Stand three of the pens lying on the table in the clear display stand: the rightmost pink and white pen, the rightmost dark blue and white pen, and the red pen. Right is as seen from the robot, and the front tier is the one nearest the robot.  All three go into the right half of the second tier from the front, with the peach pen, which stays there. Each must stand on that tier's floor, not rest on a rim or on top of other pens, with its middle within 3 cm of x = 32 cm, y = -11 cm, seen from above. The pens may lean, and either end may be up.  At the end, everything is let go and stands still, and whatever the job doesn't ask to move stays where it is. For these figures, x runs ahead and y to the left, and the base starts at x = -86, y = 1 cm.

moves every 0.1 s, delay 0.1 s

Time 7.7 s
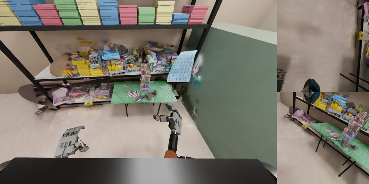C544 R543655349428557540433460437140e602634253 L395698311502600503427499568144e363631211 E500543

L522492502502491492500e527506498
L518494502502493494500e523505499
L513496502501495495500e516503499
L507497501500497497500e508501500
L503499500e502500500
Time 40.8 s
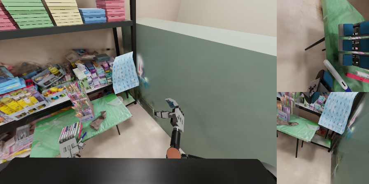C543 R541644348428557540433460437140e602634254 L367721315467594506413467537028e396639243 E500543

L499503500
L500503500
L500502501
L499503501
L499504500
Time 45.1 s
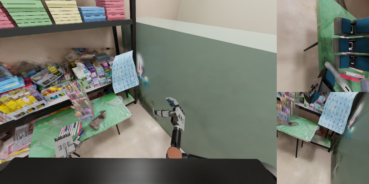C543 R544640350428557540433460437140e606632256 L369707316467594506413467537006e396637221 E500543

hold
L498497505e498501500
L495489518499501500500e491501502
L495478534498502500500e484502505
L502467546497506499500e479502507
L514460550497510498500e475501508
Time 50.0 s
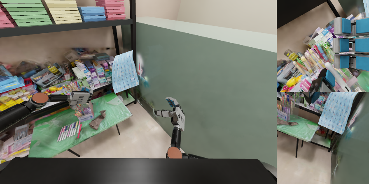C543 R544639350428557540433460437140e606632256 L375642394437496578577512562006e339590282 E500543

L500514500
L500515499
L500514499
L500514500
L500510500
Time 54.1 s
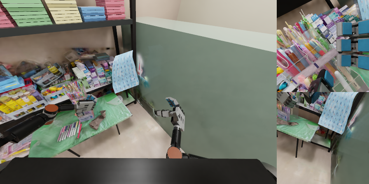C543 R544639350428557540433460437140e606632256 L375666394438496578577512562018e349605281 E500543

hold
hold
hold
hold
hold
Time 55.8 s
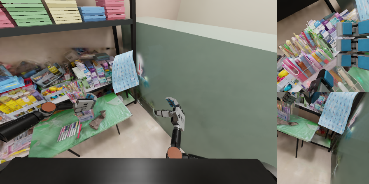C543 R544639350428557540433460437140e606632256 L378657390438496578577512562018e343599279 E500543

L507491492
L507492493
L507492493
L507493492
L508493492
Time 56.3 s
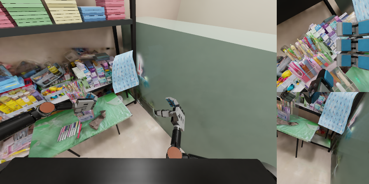C543 R544639350428557540433460437140e606632256 L382653386438496578577512562018e339594279 E500543

L508493492
L507493492
L504496496
hold
hold
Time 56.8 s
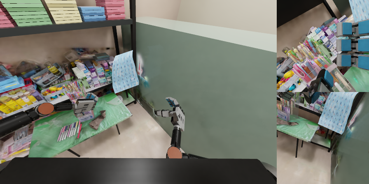C543 R544639350428557540433460437140e606632256 L385650383438496578578512562018e337592279 E500543

hold
L501502499500499499500e500502499
L502506497500497497500e501505498
L503512495499494494500e502508497
L504518491498492491500e503512496
L506523488498489488500e504515493
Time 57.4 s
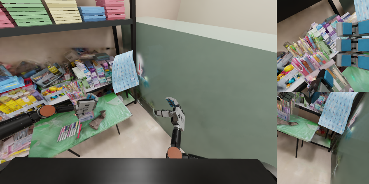C543 R545639350428557540433460437140e606632256 L386655381431503573573506569018e338595277 E500543

L508528484497487486500e506518492
L510530480497485484500e506521489
L511533476496483481500e507523487
L513535472496483479500e508524484
L514536468496481477500e509525481
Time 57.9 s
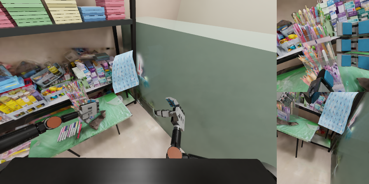C543 R544639350428557540433460437140e606632256 L391671369419534547546490588019e342606271 E500543

L515535465496479475500e509524479
L516534462496479474500e510524476
L516531460497478474500e510524473
L515527459498478473500e511522471
L514524458498478472500e510520469
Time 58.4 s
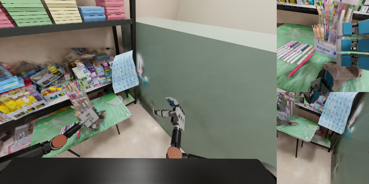C543 R543640352428557541433460438140e603633257 L397687354433572515503483598019e344618263 E500543

L511519459499478474500e511518468
L510514460500478475500e512516467
L507510462501478476500e512514467
L503506464502479477500e511511467
L500503465503480480500e510508468
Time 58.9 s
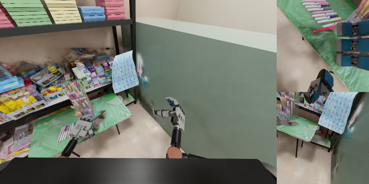C543 R543640352428557541433460438140e603633257 L402695331481598494450495587019e350627244 E500543

L497500468504481482500e510506471
L496497471504483484500e508504473
L494496474504485487500e507502476
L494496478504488490500e506501479
L494497482503491492500e505501483
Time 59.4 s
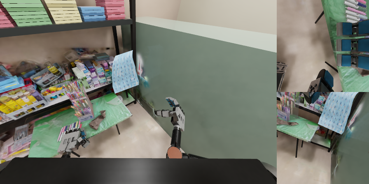C543 R543640352428557541433460438140e603633257 L399693317511599502426507567019e354630230 E500543

L496497487503493494500e504500488
L498498492502496498500e503501494
L499500497e501500498
hold
hold
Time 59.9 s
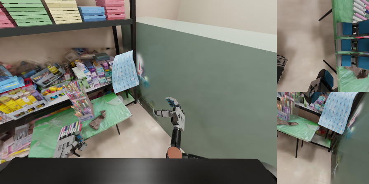C543 R543640352428557541433460438140e603633257 L397692313516599506422509562019e355630226 E500543

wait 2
L498502505500500500540
L496505510500500500540
L496505512500500500540
L496505512500500500540
L496504510500500500540
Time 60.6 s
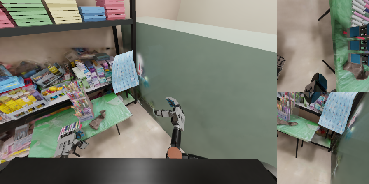C543 R543640352428557541433460438140e603633257 L396694318516599505422509562088e355630229 E500543

L497505508500500500540
L497509509500500500537
L496510509500500500521
L497509509500500500507
L498507507
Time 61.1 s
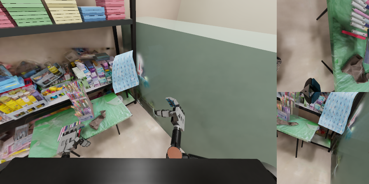C543 R543640352428557541433460438140e603633257 L394698323516599505422510562140e357631232 E500543

L498508505
L498511505
L499511504
L499509504
L499509504
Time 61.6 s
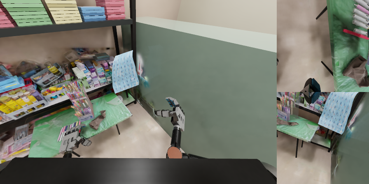C543 R543640352428557541433460438140e603633257 L393703325516599505422510562140e359632234 E500543

L499507503
L499506501
L500507501
L500507501
L500505501
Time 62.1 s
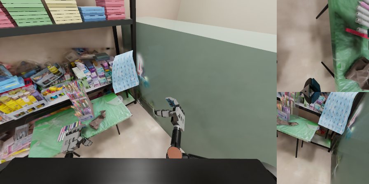C543 R543640352428557541433460438140e603633257 L393707326516599505422510562140e361633236 E500543

L500505501
L500505501
L500504500
L500503500
L499503501
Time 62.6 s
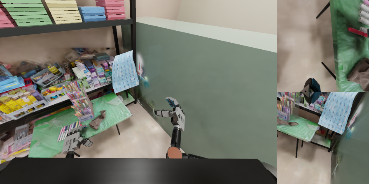C543 R543640352428557541433460438140e603633257 L393710326516599505422510562140e363634237 E500543

L500503501
L500503500
L500503500
L500502501
L500502501
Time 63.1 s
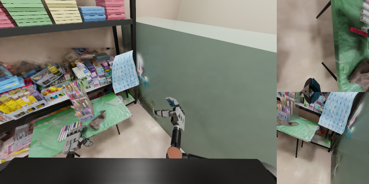C543 R543640352428557541433460438140e603633257 L393711326516599505422510562140e364634237 E500543

L500502500
L500502500
hold
L500502501
L500502501
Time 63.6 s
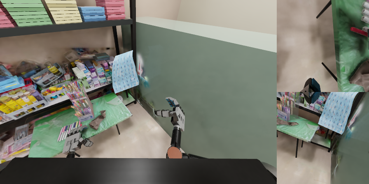C543 R543640352428557541433460438140e603633257 L393712326516599505422510562140e364634237 E500543

L500502500
L500502500
L500502500
hold
hold
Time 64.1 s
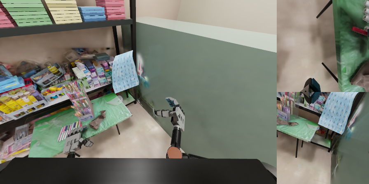C543 R543640352428557541433460438140e603633257 L393713326516599505422510562140e365634238 E500543

hold
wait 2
L502500501500500500473
L503501501500500500473
L503501494
L504500488
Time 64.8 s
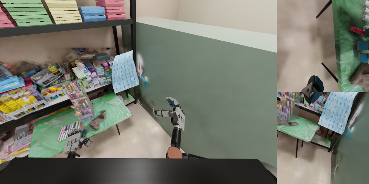C543 R543640352428557541433460438140e603633257 L394713326516599506422509562116e366635238 E500543

L504501486
L504502485
L503501488
L503501487
L503501486
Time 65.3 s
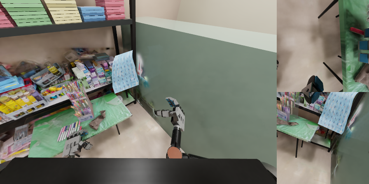C543 R543640352428557541433460438140e603633257 L395713320516599506422509562115e365634234 E500543

L503501490
L503502490
L503501487
L503501486
L502501490
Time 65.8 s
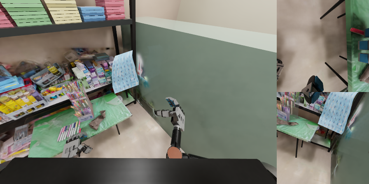C543 R543640352428557541433460438140e603633257 L396713313516599506422509562115e366634230 E500543

L502501490
L503501488
L503501489
L503501490
L502501493
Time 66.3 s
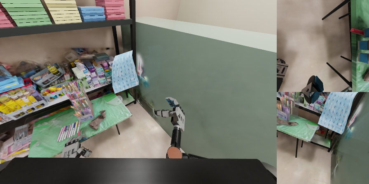C543 R543640352428557541433460438140e603633257 L397712308516599506422509562115e365634228 E500543

L501495497
L501489499
L500488500
L500487500
L500487499
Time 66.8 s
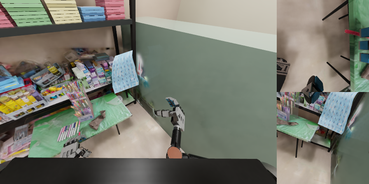C543 R543640352428557541433460438140e603633257 L398707308516599505422509562113e363633226 E500543

L500488499
L500494500
hold
hold
hold
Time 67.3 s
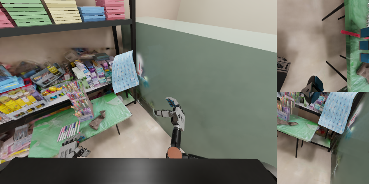C543 R543640352428557541433460438140e603633257 L398704308516599505422510562113e361632225 E500543

L495501502500496502460
L489501504501493504460
L488500505501493504465
L488501505500493504460
L492501504500495502513
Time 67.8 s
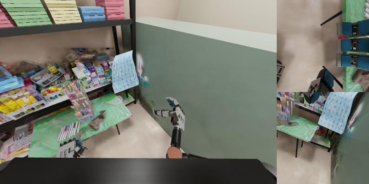C543 R543640352428557541433460438140e603633257 L392704310509599508415504553026e366633225 E500543

L492500504501494503500
L488501505500492505500
L489502505500492505500
L490501505501493504500
L490501505500492504500
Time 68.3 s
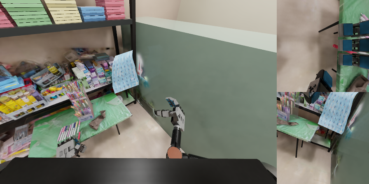C543 R543640352428557541433460438140e603633257 L387705312501600509410497543028e372635227 E500543

L488502505499490505500
L489502505499490505500
L494501504500494503500
L494501503500494503500
L491502503499491505500
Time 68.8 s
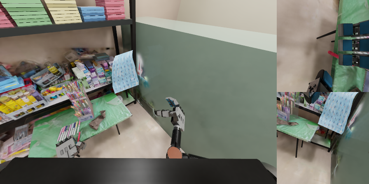C543 R543640352428557541433460438140e603633257 L382706314491599508405490528028e381637231 E500543

L492502504499491505500
L495501504499494503500
L496501503499494503500
L494502503499492505500
L495502503498492504500
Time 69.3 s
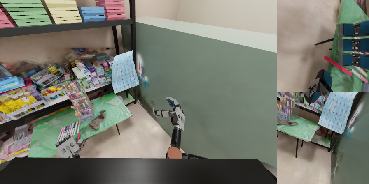C543 R543640352428557541433460438140e603633257 L378706316482598504403482514028e391638238 E500543

L496502503498493503500
L497501502500496502500
L498501502499495502500
L497502502498493503500
L497501503499493503500
